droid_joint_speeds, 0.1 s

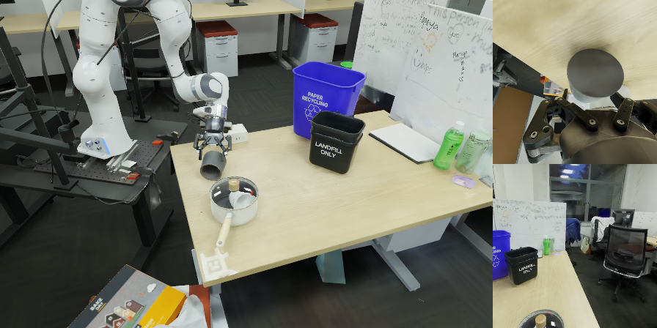R joints 24 21 -13 -140 -61 134 150, 444 -53 74, 6 -69 -72, 100 8 1, 87. Camera 769 -1012 815, -15 78 -60, 98 19 0

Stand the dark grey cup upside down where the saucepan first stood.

[0.09, 0.02, -0.09, 0.00, 0.03, 0.03, -0.02, 0.02]
